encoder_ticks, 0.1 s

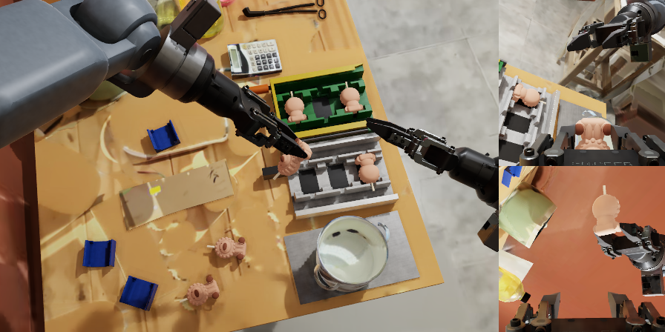R joints -145 -12 84 106 -54 5 51, 461 -134 235, 42 90 10, -54 16 83, 49. L joints 102 70 -54 -91 -123 23 61, 425 -24 237, -24 -73 -64, -80 -23 56, 35. Camera 158 -8 868, 35 8 -93, 3 -100 -7
399,1909,3008,3251,1436,2106,2623,49,3208,2842,1437,1011,652,2306,2741,35

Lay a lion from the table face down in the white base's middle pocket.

366,1900,3002,3234,1460,2072,2705,52,3234,2840,1422,1042,596,2319,2752,0
